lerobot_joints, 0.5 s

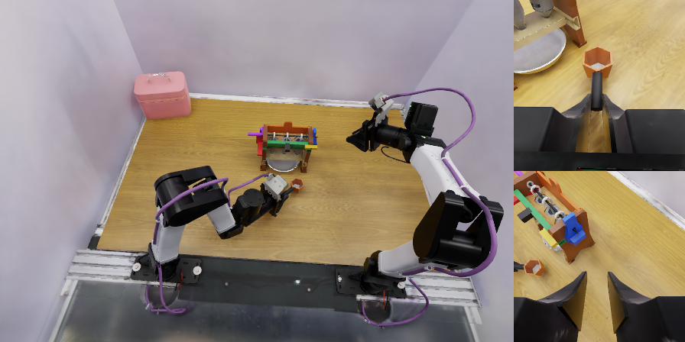R joints -9 85 64 -17 -51 -31, 397 -244 204, 61 70 -37, 75 -66 0, 29. L joints -58 112 28 73 -12 -4, 259 -46 41, 68 -71 -19, -71 -70 3, 14. Camera -171 36 843, 54 2 -84, 6 -100 2
{"right_j1.pos": -9.2, "right_j2.pos": 84.5, "right_j3.pos": 64.0, "right_j4.pos": -16.6, "right_j5.pos": -51.3, "right_j6.pos": -31.2, "right_grip.pos": 34, "left_j1.pos": -58.3, "left_j2.pos": 111.8, "left_j3.pos": 28.1, "left_j4.pos": 73.0, "left_j5.pos": -12.2, "left_j6.pos": -4.4, "left_grip.pos": 16}

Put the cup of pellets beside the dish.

{"right_j1.pos": -9.2, "right_j2.pos": 84.5, "right_j3.pos": 64.0, "right_j4.pos": -16.6, "right_j5.pos": -51.3, "right_j6.pos": -31.2, "right_grip.pos": 35, "left_j1.pos": -59.1, "left_j2.pos": 111.6, "left_j3.pos": 26.3, "left_j4.pos": 75.0, "left_j5.pos": -15.5, "left_j6.pos": -3.1, "left_grip.pos": 0}
